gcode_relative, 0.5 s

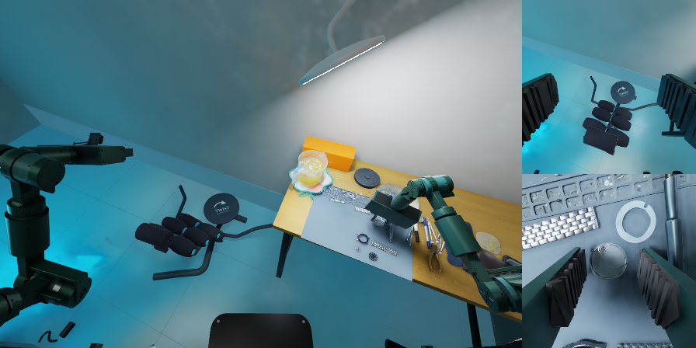R 495 -469 23, 19 -12 -98, -56 -83 -1, 40. L 551 449 340, 74 -2 -67, -3 -100 0, 80. Base. Camera 59 1 830, 64 0 -77, 0 -100 0

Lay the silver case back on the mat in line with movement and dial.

T1 G91 G1 X0.8 Y1.4 Z-4.7 A0.0 B-0.2 C0.0 S38.7
